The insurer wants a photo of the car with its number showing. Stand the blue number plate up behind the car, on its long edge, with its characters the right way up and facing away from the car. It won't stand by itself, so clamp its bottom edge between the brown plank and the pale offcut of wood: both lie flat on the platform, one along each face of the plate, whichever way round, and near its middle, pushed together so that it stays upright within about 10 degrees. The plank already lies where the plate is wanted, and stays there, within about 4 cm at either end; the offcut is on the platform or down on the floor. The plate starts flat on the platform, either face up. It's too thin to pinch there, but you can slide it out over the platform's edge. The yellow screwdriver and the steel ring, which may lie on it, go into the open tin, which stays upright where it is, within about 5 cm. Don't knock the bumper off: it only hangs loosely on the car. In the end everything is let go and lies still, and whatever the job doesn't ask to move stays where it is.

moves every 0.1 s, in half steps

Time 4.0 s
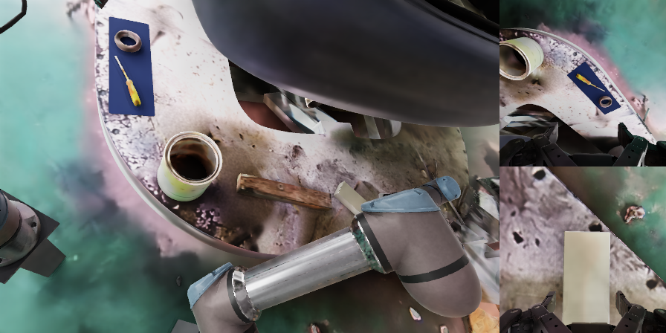C556 R719702324501600500442500419088 L462600374526586544412503548087

R501546497
R501532497
R499520498501500502460
R498512496501500502460
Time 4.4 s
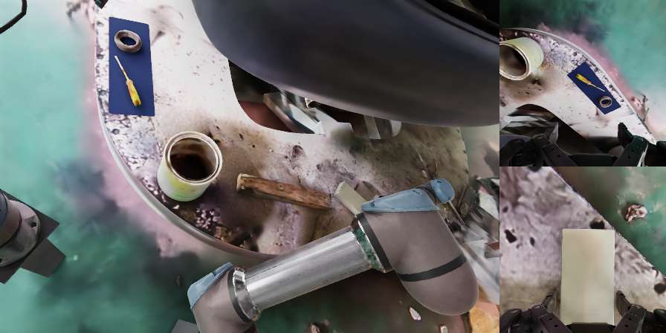C556 R719707324500600500442500419088 L462600374526586544412503548087

R498506496501500502460
R498504496
R499502498500500500460
R499502498500500500460
